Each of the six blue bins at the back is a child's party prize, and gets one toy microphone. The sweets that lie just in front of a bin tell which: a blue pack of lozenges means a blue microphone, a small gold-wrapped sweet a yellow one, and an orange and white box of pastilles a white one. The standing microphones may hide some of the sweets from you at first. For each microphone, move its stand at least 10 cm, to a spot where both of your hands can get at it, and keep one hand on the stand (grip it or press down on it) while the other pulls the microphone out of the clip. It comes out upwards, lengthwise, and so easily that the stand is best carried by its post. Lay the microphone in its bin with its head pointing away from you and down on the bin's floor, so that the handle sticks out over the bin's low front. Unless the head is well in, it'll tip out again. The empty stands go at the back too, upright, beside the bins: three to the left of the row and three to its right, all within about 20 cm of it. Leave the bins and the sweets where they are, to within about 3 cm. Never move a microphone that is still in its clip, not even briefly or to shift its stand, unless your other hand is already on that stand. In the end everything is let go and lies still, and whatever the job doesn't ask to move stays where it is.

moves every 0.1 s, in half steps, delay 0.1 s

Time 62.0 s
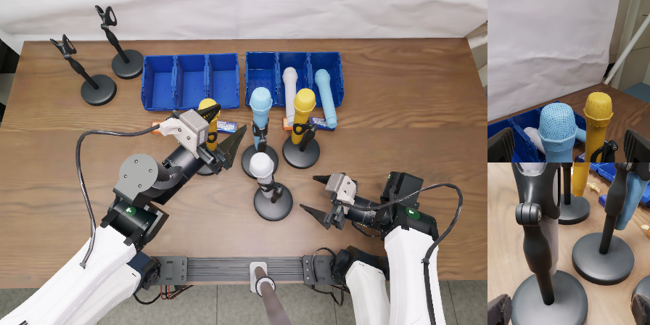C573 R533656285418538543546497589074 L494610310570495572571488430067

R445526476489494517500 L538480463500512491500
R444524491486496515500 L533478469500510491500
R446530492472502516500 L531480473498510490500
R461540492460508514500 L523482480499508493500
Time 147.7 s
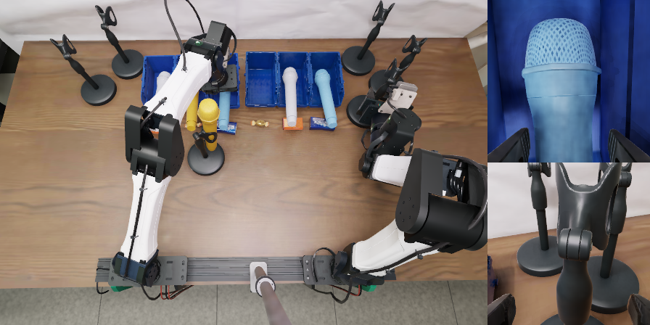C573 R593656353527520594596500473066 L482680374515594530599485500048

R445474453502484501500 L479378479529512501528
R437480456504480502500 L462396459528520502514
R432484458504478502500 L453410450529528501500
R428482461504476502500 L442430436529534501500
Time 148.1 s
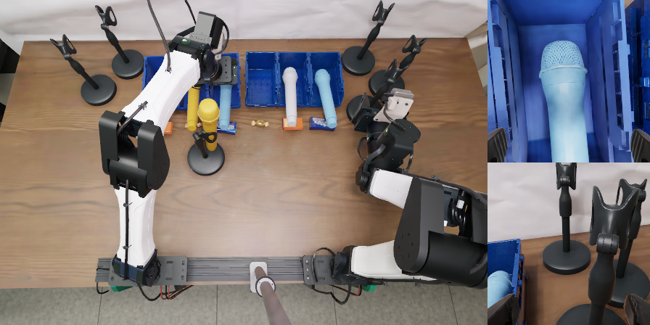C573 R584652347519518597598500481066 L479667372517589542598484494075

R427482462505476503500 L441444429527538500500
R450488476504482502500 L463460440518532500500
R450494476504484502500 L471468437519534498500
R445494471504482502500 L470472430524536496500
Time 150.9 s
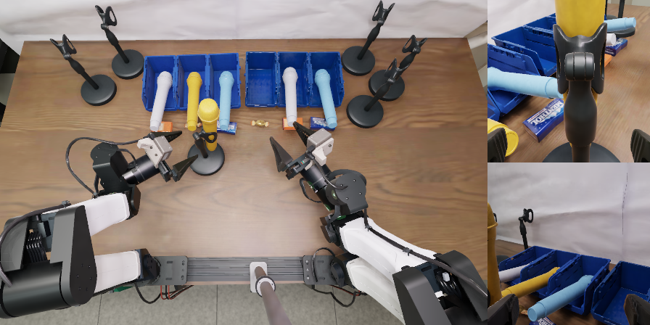C573 R519637316442492581581507558066 L463660317580520557558504418075

R491508491496496500500 L526520502487496498500
R495510493 L522514504494498499500
R495510493496498500500 L520510505
R496508494496498500500 L518512504
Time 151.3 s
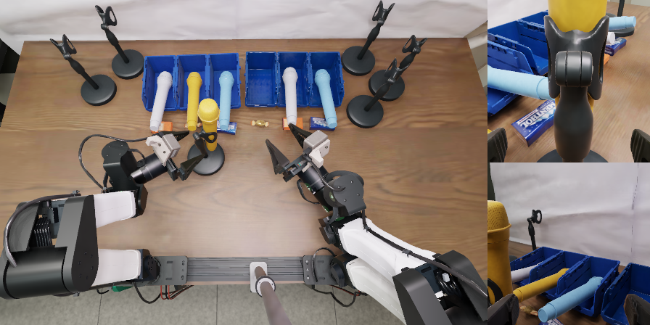C573 R516636315440492579579508561066 L466663318579521557558500419075

R496510494495498502500 L519508507
R496508494 L518504509
R498510495 L514502507
R502510496 L509498504
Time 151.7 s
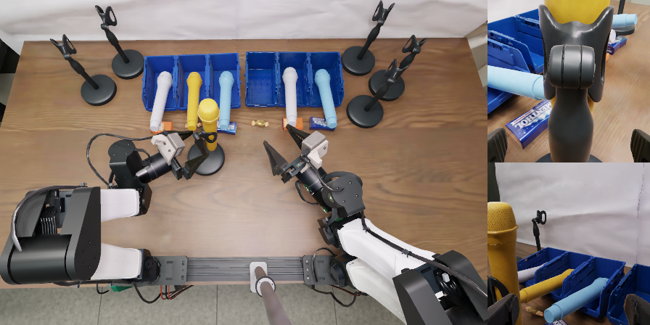C573 R515636315439491579578508562066 L468664319579521557558499419075

R503510499 L506498501
R504510497 L507498499
R504510500 L507498499
R504510500 L507498499
R504512500 L507498499
R504512500 L507498499
R504512500 L507498499
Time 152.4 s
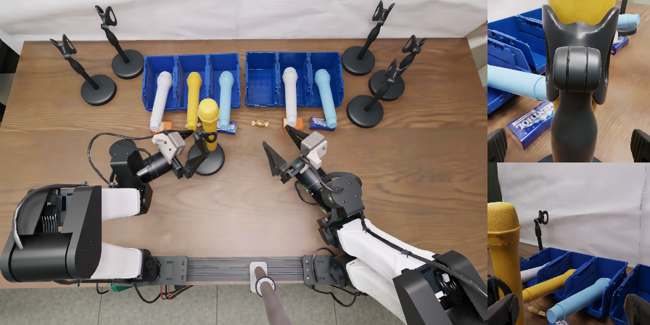C573 R515636314438491578578508562066 L469664320579522557559499419075

R504512500 L505498498
R504512500 L503498499
R504512500
R504512500
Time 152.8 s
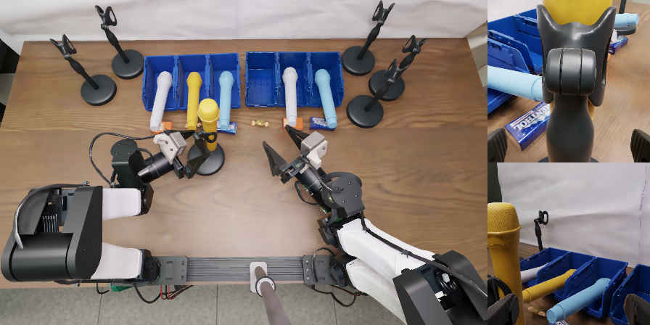C573 R515636314438491578578508562066 L469664320579522557559499419075

R504512500
R504512500 L503496499
R504512500 L503496499
R504510500
R504508500
R504504500
R504502500
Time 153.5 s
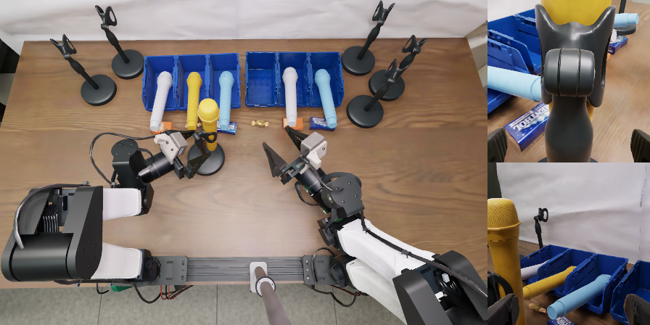C573 R515637314438493578578509562066 L469664320579522557559499419075

R504502502
R504502502
R504504502
R504504502
R504504502
R504504502
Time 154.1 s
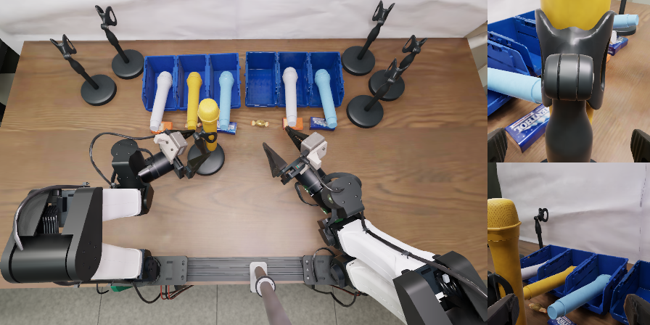C573 R515637314438493578578509562066 L469664320579522557559500419075

R504502502
R504504502
R504502502 L498502499498500499460
R504504502 L498502499498500499460
R504502502 L501502498498500499460
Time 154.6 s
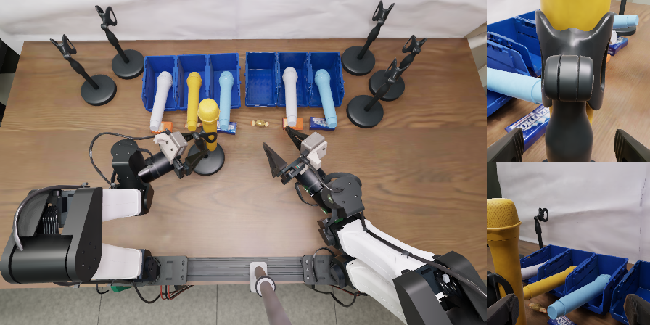C573 R515637314438493578578509562066 L469664320579522557559500419046

R504502502 L498502499500500500464
R504502502 L498502499499500502475
R504502502 L501502498499500502476
R504502502 L500500500500500500476
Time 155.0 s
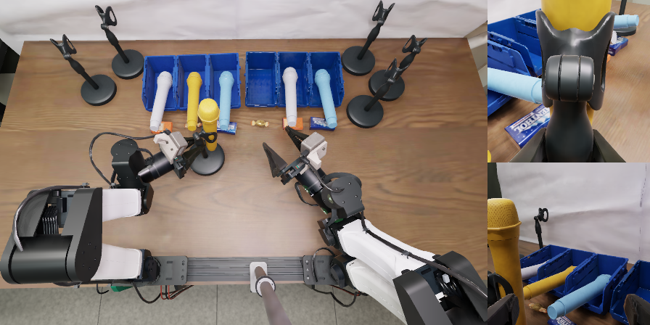C573 R515637314438493578578509562066 L469663320579522557559499419025

R504502502 L500502500
R504502500 L501474489
R505500498501500498500 L502446479
R506500496 L502422472
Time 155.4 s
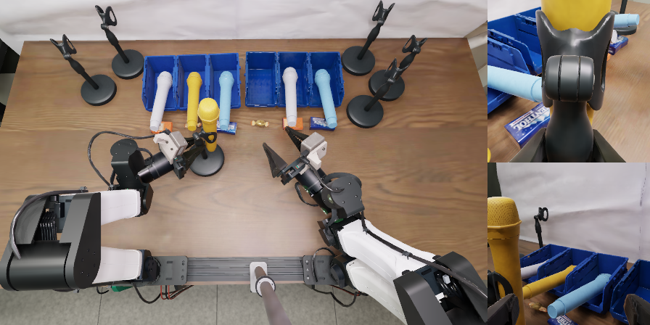C573 R515637314438493578578509562066 L469663318578526557560495420025

R510500494 L520406477512502499490
R511502492503498499500 L540402482516500499490
R508502493 L536424491514500498490
R507500490 L545432504512496497490
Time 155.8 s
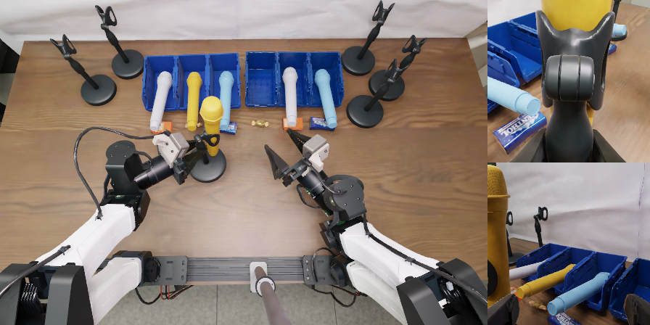C573 R516638313438493578578509562066 L474652312578525557559497420025

R508498488 L555438511508490497490
R508498493 L546444516508492497490
R508502493503498499500 L548440525513486495490
R508504493 L558440532515482496490
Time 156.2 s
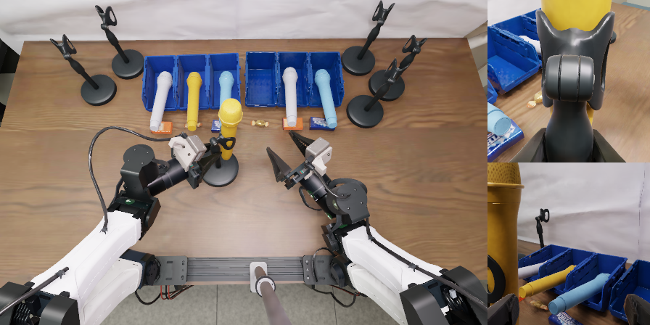C573 R517637311438492578577509563066 L482651311577528558561496421025

R506502492 L550444531515486496490
R503498493 L551456538513482495490
R503498495504498502500 L555468547513478495490
R501500498 L560486547513478495490
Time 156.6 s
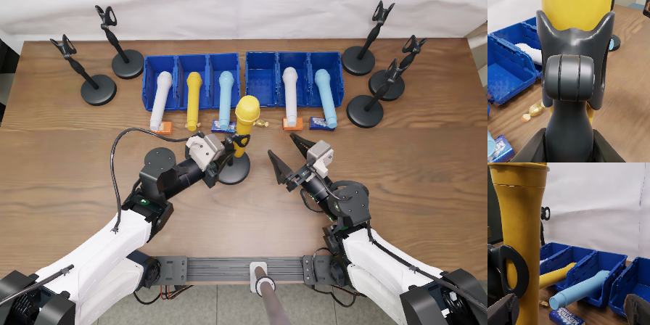C573 R518638310438492578577509563066 L491650311574528561564498423025

R499508502 L553498546512478495490
R493514510497498501500 L528516543510480494490
R488514516 L511524537509484495490
R486512520 L499524529509488495490
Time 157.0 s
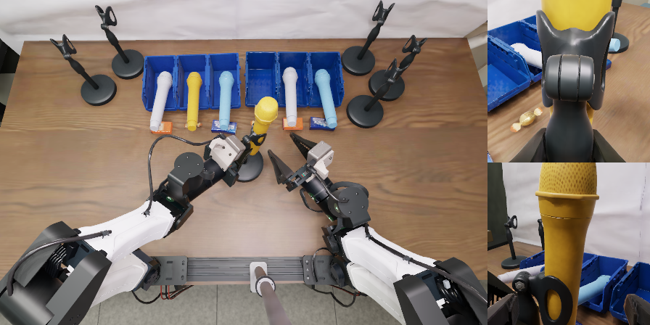C573 R518638310437490577577509563066 L500655315571527566568500427025

R479504525 L499526515506494496490
R474492530 L497526505
R477488533 L499522502
R481488531 L500514500
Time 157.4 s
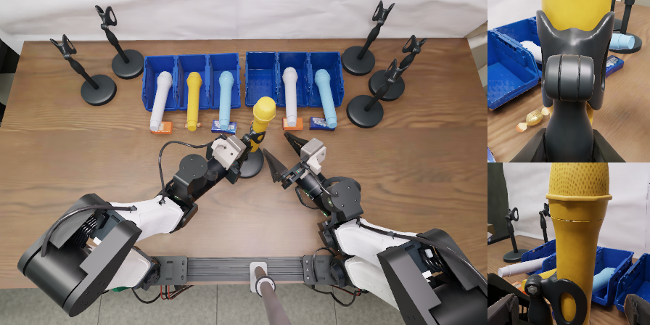C573 R515641313436493576576510565066 L500661317569525568570501429025

R482488527 L502508501
R485488526 L502506501
R487488527 L499506502502498496490
R485488526 L499506502
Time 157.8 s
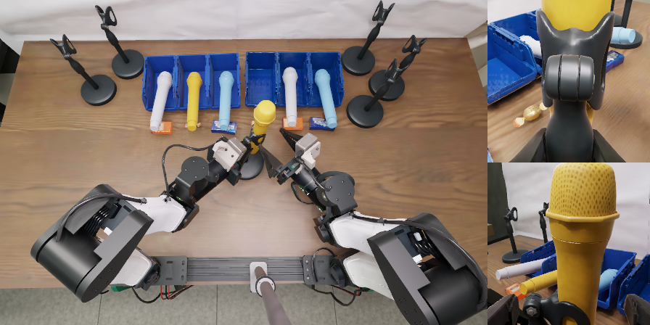C573 R512642315436493576576510564066 L500663317569524568570501429025

R486488524 L499506502
R490488520 L498506499
R495486515 L498506499
R494486513 L496506498
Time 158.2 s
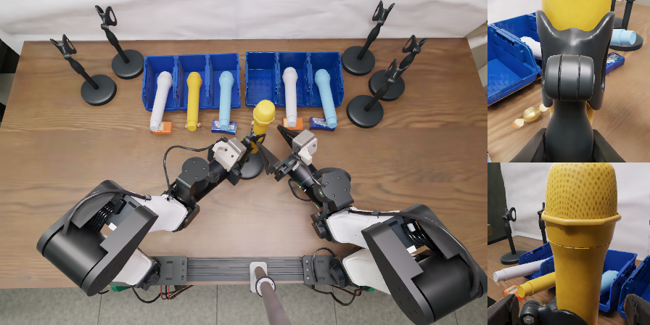C573 R511642317436493577576510564066 L500663317569523569571500429025

R494486513 L496506498
R494486513 L496506498
R494486513 L496504498
R494486513 L496504498
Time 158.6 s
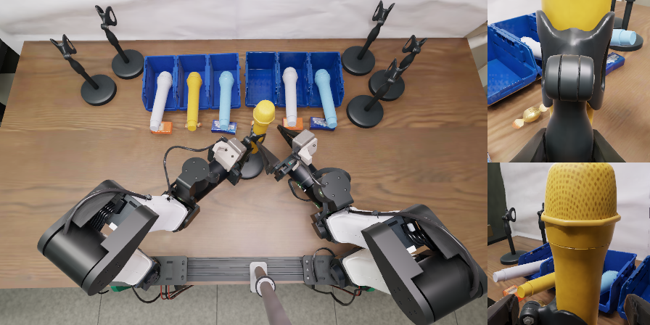C573 R511642317436493577576510564066 L500663317569523569571500429025

R496490509 L498504499
R497492507 L498504499
R497492507 L498504499
R499494506 L498504499
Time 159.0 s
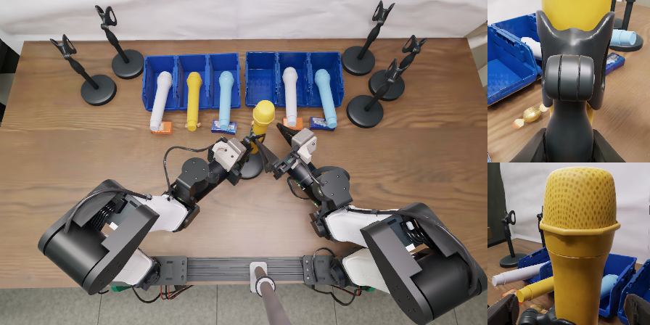C573 R511641318436491577576510564066 L500663317569523569571500429025

R499496506 L498504499
R497494505 L498504499
R498496504 L498504499
R500494504 L498504499
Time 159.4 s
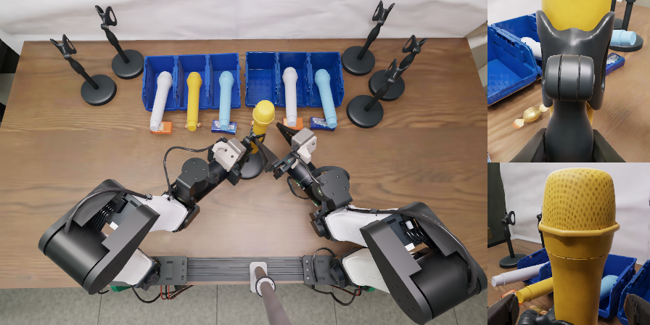C573 R511641318437491577576510564066 L500663317569523569571500429025

R498496504 L498504499
R498496504 L498504499
R498496504 L498504499
R498496504
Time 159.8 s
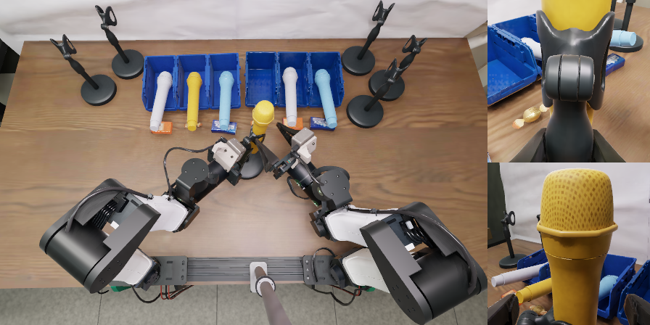C573 R511641318437491577576510564066 L500663317569522569571500429025

R498496504 L498504499
R498496504
R499496502
R499498502
hold
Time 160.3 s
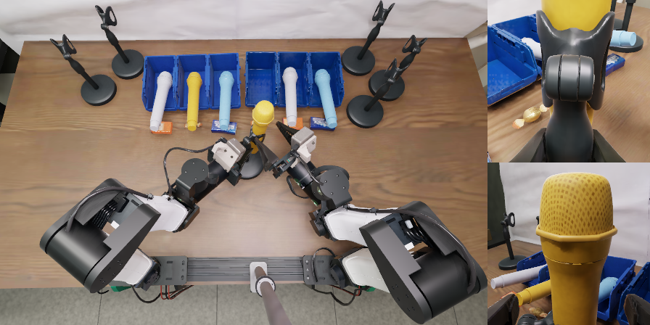C573 R511640318437491577576510564066 L500663317569522569571500430025

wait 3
R485504522 L500502500
R471506541498498499500 L500500500
R467506546
R473504538
R486508520496500498460
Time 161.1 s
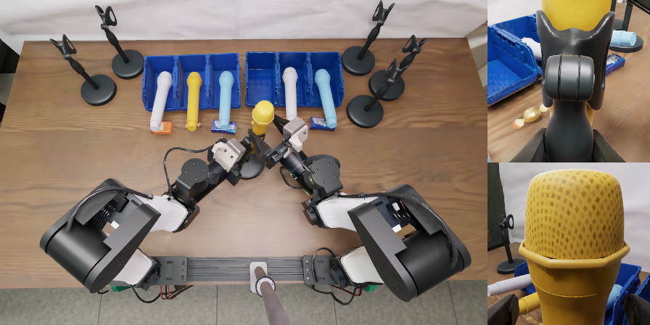C573 R506640325436490576576510565066 L500663317569522569571500430025

R496510509496502498460
R499506502498502499460
R499506502498502499464
R501506503498502499464
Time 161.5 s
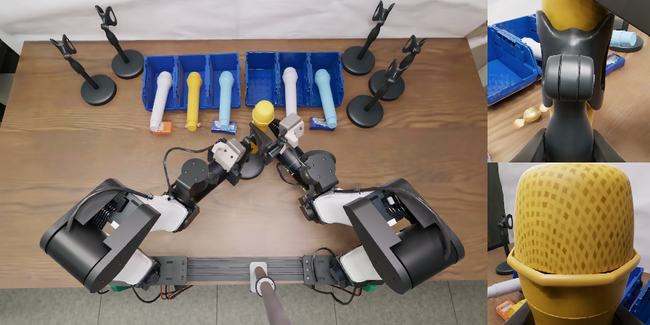C573 R505641326436490576576510565036 L500663317569522569571500430025

R501506503498502499464
R504476500506502505490
R508444497517504511490
R509426495523504513490
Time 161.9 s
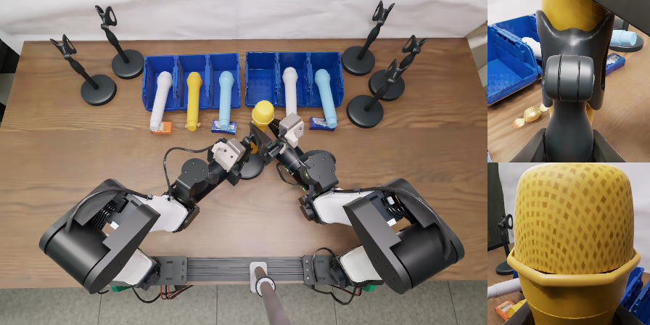C573 R505640326436490576575510565036 L500663317569523569571500430025

R513398495524504514490
R515372496524504514490
R514364498526504515490
R515380501515502510490
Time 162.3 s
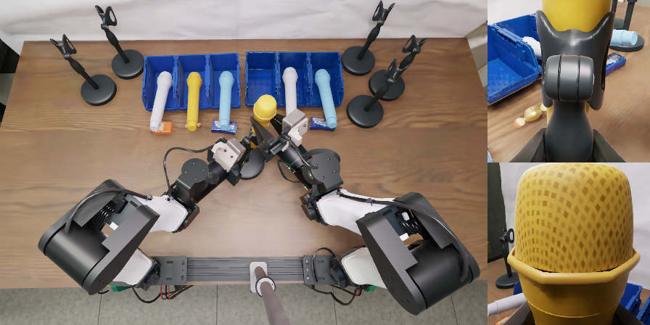C573 R505628326437482576576508565036 L500663317568523570572500430025

R513390504505502503490
R515388501507500503490
R517378497509500504490
R515390501504498502490
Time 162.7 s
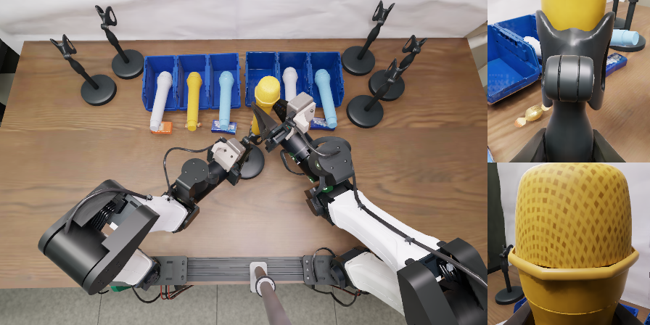C573 R506616327438485577577508563036 L500663317568523570572500430025

R514400498504498502490
R514398498503496504490
R512408499499496502490
R512418499501496503490
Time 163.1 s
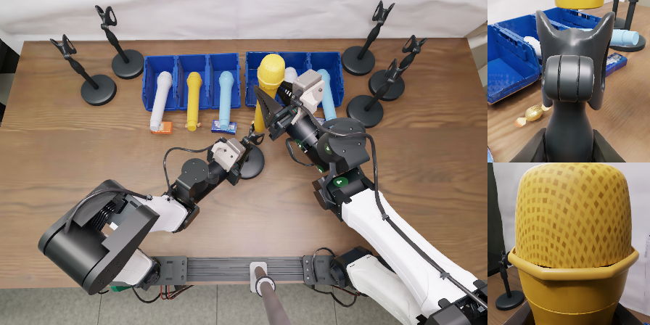C573 R507605329438491578577509563036 L500663317568523570572500430025

R513428504503498504490
R516446512499500502490
R516458517
R512466517499500502490
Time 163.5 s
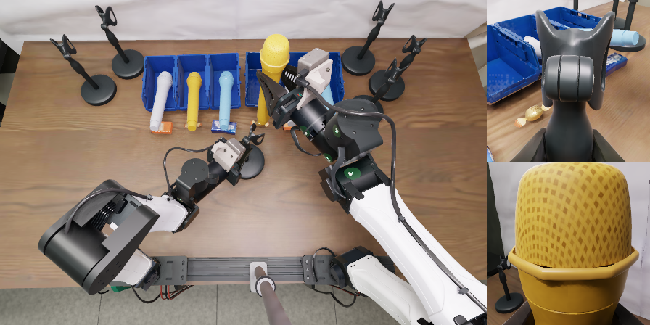C573 R508598331439492579578510562036 L500663317568523570572500430025

R510478516497500501490
R508482515496500500490
R511478514
R511476514499500502490
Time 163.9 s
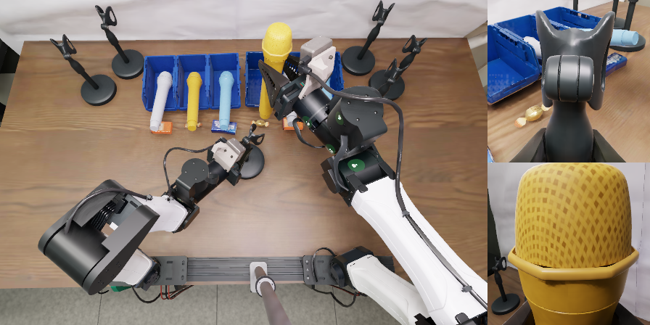C573 R509596335440495580579510561036 L500663317568523570572500430025

R510478512499500502490
R507482508
R507484503
R508486502
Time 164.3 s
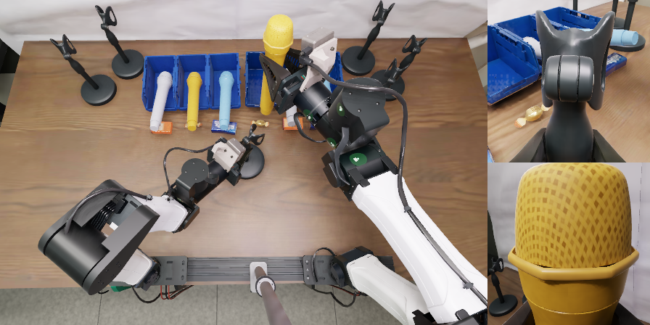C573 R509594336440495580579510560036 L500663317568523570571500430025

R509488500
R507488499
R507488499
R507488499
R507488499
R507488499
R507488499
R504488500
R501490498
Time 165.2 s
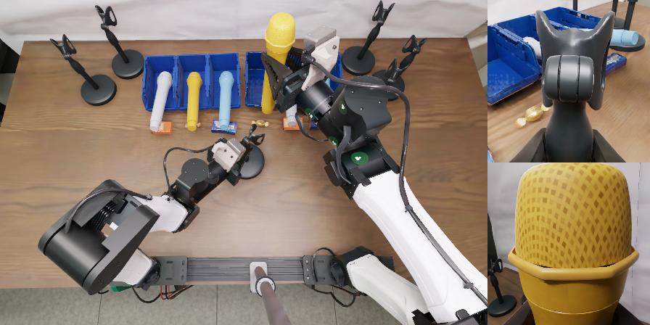C573 R510594337440495580579511560036 L500663317568523570571500430025

R501492498
R501496498
R501496498
R501496498
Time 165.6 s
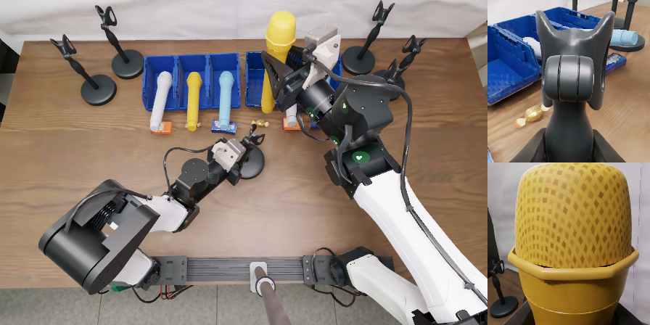C573 R510593337440495580579511560036 L500663317568523570571500430025

R501496498
R501496498
R501496498
R503496499
R503496499
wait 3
R504498506499502497490 L500470500
R508498515497504496490 L500440500
R510498520496506494490 L499410497
R508504520499504493490 L500410500510500494490
R506516525494506490490 L493388505517496488490
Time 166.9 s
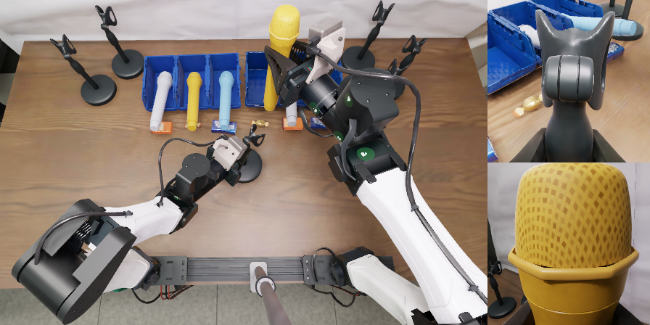C573 R512592338441497581580512559036 L499661315567532567571499429025

R505526531491508487490 L483372507517492488490
R504524533491508487490 L478366505519492489490
R507528537490510484490 L466358510522486486490
R509532540488514483490 L453362515522482486490
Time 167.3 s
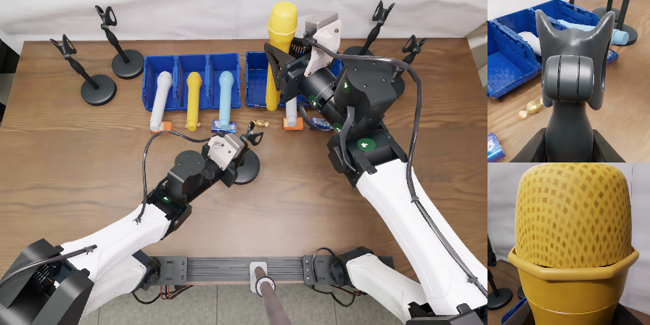C573 R511594341442504581581512557036 L497652313567533567571498430025

R508532537490514484490 L450378511520482487490
R508536539488514483490 L441384516519478489490
R507540541486516484490 L434384517518476491490
R506538538487514485490 L434388517519476489490
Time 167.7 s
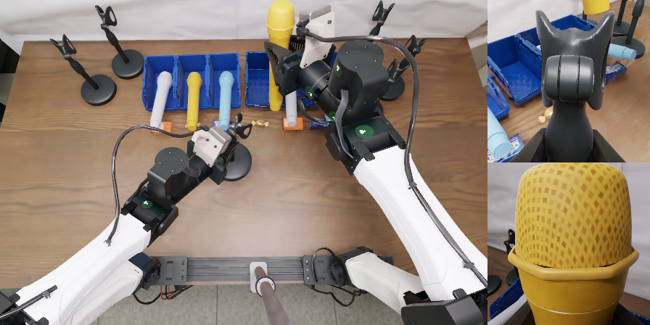C573 R512599346446515583584512552036 L490642313562532571576498435025

R506542538486516484490 L429386519521474488490
R504544538484514483490 L423390521520472490490
R500542536484514483490 L424400519520472492490
R497546534484512483490 L422402522520472492490
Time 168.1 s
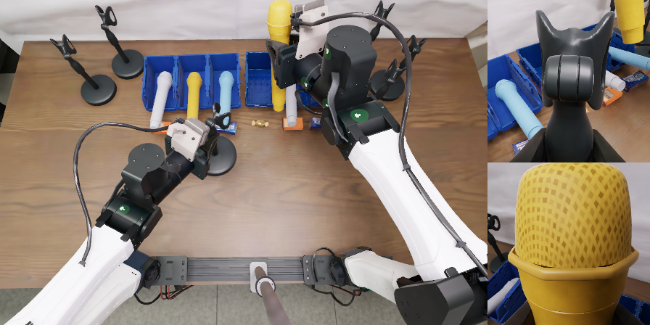C573 R514606352454529584589512544036 L478634315553531579584499445025

R492548534483512485490 L417404524519470494490
R491546531483512485490 L418408522518472495490
R491550531482512487490 L419410521520474496490
R491550531480514486490 L418414522520474496490
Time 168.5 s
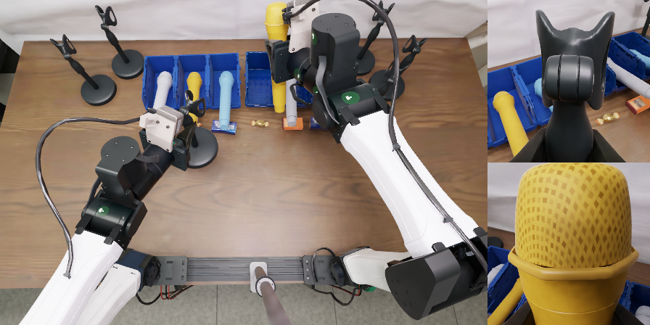C573 R514611357460540583591512539036 L466629319541531585590499457025

R492548530481514489490 L421418521520474496490
R492550530480514490490 L421424521519476498490
R492554530480514490490 L417428524518476500490
R490554529479514492490 L419434525516476499490
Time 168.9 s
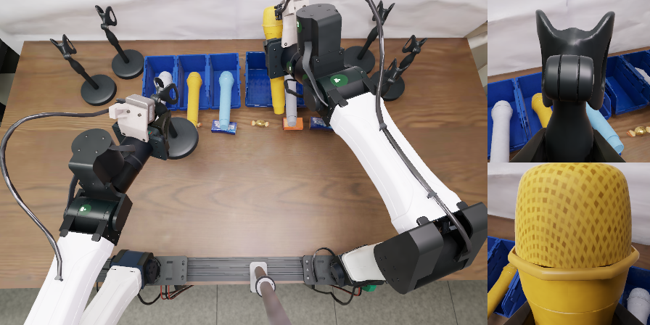C573 R514618361467551579594511532036 L453624323529529591596498470025

R490556526478514491490 L420442528515476501490
R490556526478514491490 L419448530514476503490
R490554526479514492490 L419446530514476503490
R490558524478514494490 L416444530516476503490
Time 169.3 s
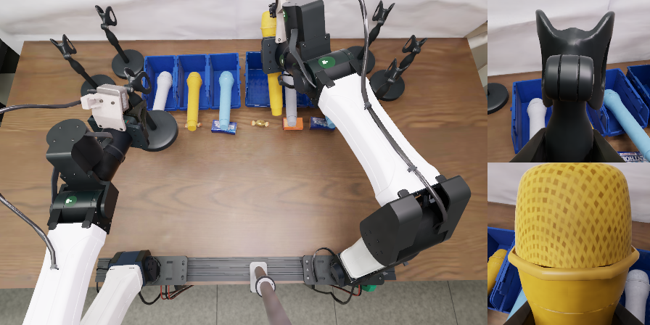C573 R513626366475563573596511524036 L438624329514530594599498486025

R490562522478514494490 L416446530518476504490
R490560522478512494490 L416448530518476504490
R488562521478512494490 L418458531515476505490
R488564521478514496490 L417462533515476505490
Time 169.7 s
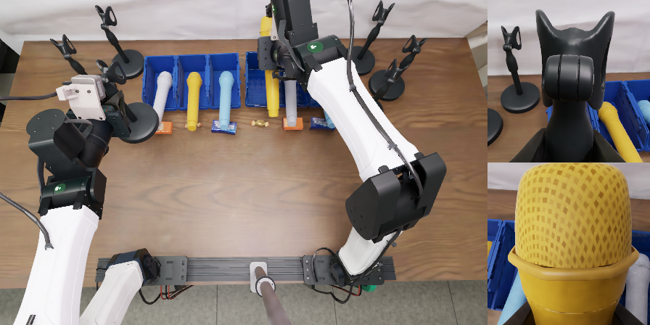C573 R513634369480573566598512516036 L425624334502529596600498498025

R487562518480512495490 L421464530515476505490
R488566516479512497490 L423472531515476505490
R486570515478512496490 L422480533514474507490
R487566514479512497490 L427482531513474506490
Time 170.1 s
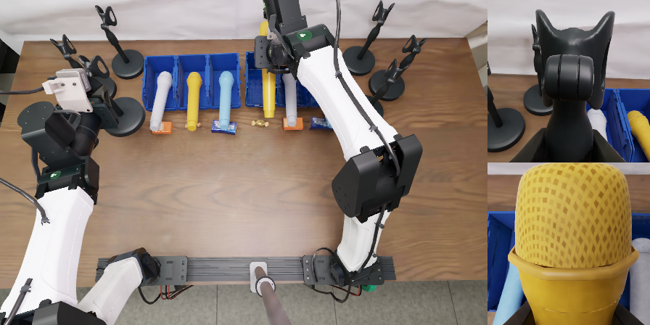C573 R513641372484579559599513510036 L415627340495528596600498506025

R488570512479512497490 L429494532511472505490
R489572508477512498490 L429498537513472506490
R489568508479512498490 L432496534513474504490
R488574507479510498490 L438510532510472503490
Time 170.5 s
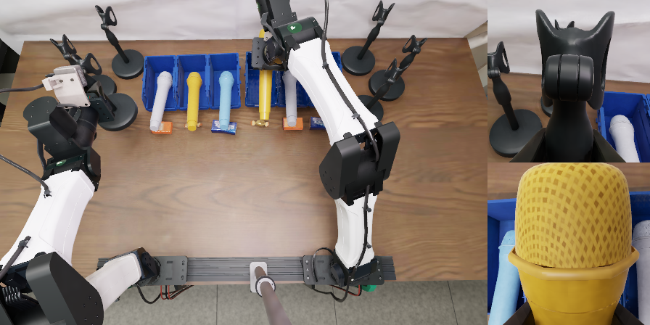C573 R512650374487586549599514501036 L407635347486528595599500515025

R487578505479510498490 L445516535512472503490
R486574502480508499490 L451512532512474503490
R486580497479508498490 L460524527508476502490
R485582495479506498490 L466530528510478503490
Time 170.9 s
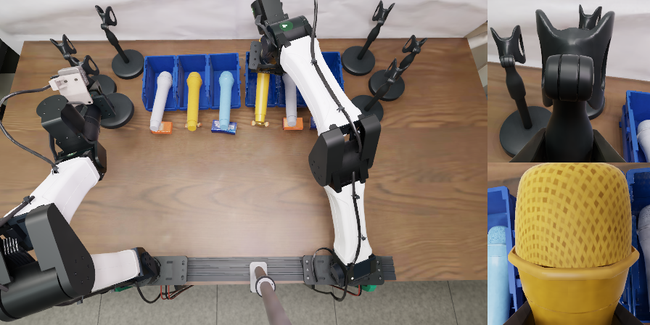C573 R512657375490590542599514495036 L401643352478528594597501523025

R485576495480504499490 L473524524510480503490
R486584493480502499490 L481534511508484502490
R488584492480500499490 L486532502508488502490
R492582489480500499490 L487532494508490502490
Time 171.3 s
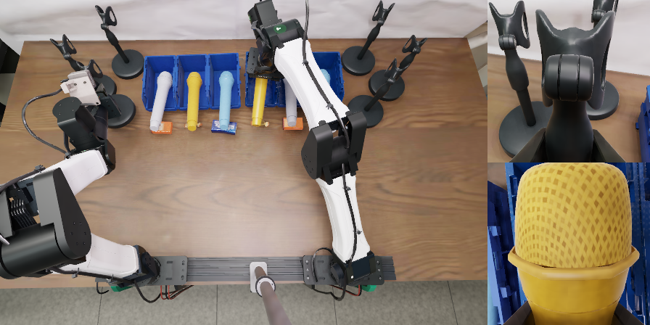C573 R511668375491594534599513490036 L398652357473524593596502527025

R493572488483498498490 L492536489503490499490
R496564489484498501490 L493532488501490498490
R497554492486498502490 L492520489503490499490
R497552492487498500490 L491510491505492498490
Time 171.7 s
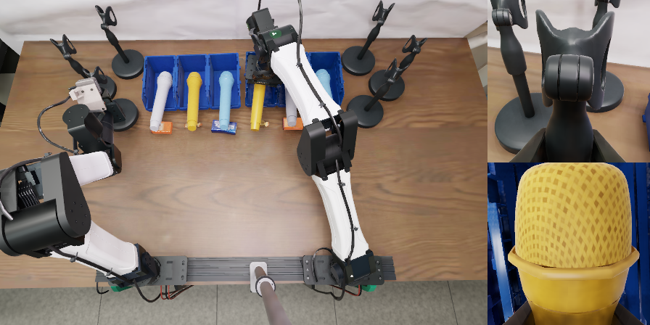C573 R509674374489595528599514490036 L398660356473525593596502528025

R502552492487500500490 L494508490505492498490
R503552493488500501490 L494508490505492498490
R503550493488500501490 L494508490505492498490
R504550491489500499490 L494506490505492498490
